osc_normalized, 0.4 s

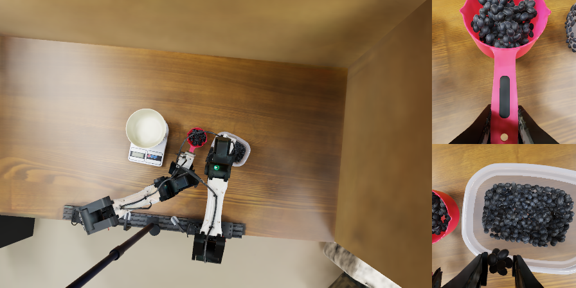R 323 -265 115, 29 -3 -96, -26 -96 -5, 20. L 286 -124 39, 64 -17 -75, -28 -96 -2, 20. Camera 271 -250 1342, 7 1 -100, 10 -99 0

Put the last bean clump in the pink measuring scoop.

[0.153, 0.237, 0.000, 0.097, 0.047, 0.028, 0.60, 0.000, 0.000, 0.000, 0.000, 0.000, 0.000, 1.00]
